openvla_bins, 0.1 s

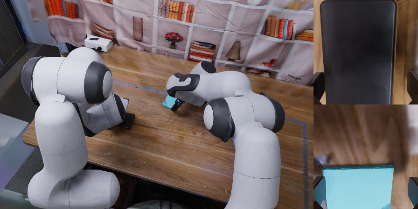R 100 -6 1423, -33 44 84, -49 68 -55, 85. L -195 64 1355, 6 40 91, -24 89 -38, 85. Camera 1157, 1 -60 -80

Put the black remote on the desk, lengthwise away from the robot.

128 128 128 129 129 127 255 128 126 130 126 128 128 255
